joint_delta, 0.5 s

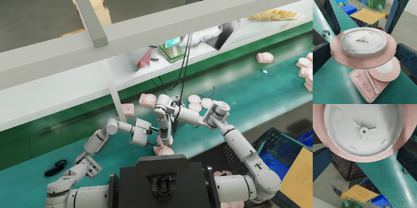R joints -9 107 18 -56 68 114 -12, 349 -82 169, -4 -20 -98, 99 -16 -1, 89. L joints -118 -87 138 -99 -68 68 45, 359 -20 171, -16 -87 -47, -98 18 0, 90. Camera -103 21 1254, 56 -3 -83, -7 -100 -1

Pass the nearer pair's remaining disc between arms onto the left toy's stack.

R501500500500500500500505 L500500500500500500500494
